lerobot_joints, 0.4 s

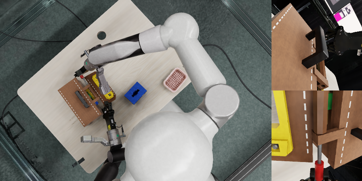R joints 78 17 -106 -70 -22 -17 33, 481 67 147, 20 47 -86, 10 86 50, 14. L joints 1 46 75 -101 -90 -46 -3, 293 76 123, 87 -44 -23, -6 -56 83, 5. Camera 182 -22 1421, 5 -4 -100, -67 -74 0
{"right_j1.pos": 77.5, "right_j2.pos": 16.9, "right_j3.pos": -106.3, "right_j4.pos": -70.5, "right_j5.pos": -21.7, "right_j6.pos": -16.6, "right_j7.pos": 32.8, "right_grip.pos": 20, "left_j1.pos": 0.8, "left_j2.pos": 45.6, "left_j3.pos": 75.0, "left_j4.pos": -101.2, "left_j5.pos": -89.5, "left_j6.pos": -46.4, "left_j7.pos": -3.2, "left_grip.pos": 7}

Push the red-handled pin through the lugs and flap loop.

{"right_j1.pos": 77.5, "right_j2.pos": 18.2, "right_j3.pos": -106.5, "right_j4.pos": -74.6, "right_j5.pos": -21.9, "right_j6.pos": -14.1, "right_j7.pos": 33.7, "right_grip.pos": 0, "left_j1.pos": 0.8, "left_j2.pos": 45.6, "left_j3.pos": 75.0, "left_j4.pos": -101.3, "left_j5.pos": -89.5, "left_j6.pos": -46.4, "left_j7.pos": -3.2, "left_grip.pos": 0}
